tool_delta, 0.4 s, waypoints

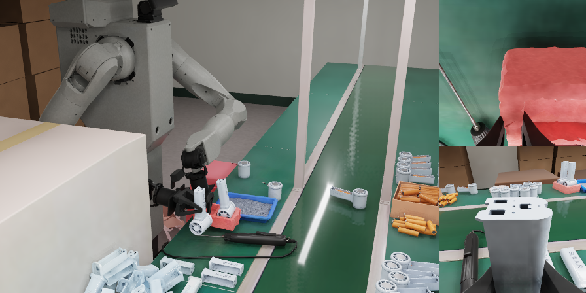R -58 717 1412, 92 9 -39, -39 5 -92, 30. L -45 820 1559, 21 98 -5, 30 -2 95, 14. Camera 883, 0 34 94, 100 0 0

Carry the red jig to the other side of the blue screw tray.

R500500500500500500488 L487557455502496500486
